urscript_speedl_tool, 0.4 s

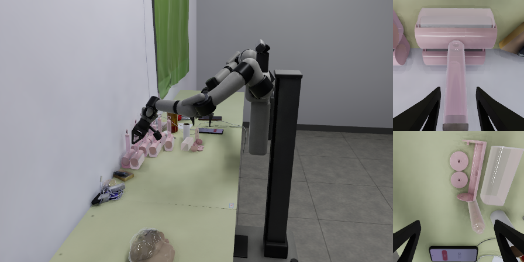R 30 687 1992, 1 100 0, -99 1 17, 89. L -316 687 1738, -50 87 6, -13 -1 -99, 42. Camera 825, 0 34 94, 100 0 0

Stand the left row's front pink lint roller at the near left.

speedl(in_tool([0.000, 0.000, 0.000, 0.00, 0.00, 0.00]), a=5) # right
rq_move(3) # right
speedl(in_tool([0.000, 0.002, 0.001, 0.00, 0.00, 0.01]), a=5) # left
rq_move(215) # left
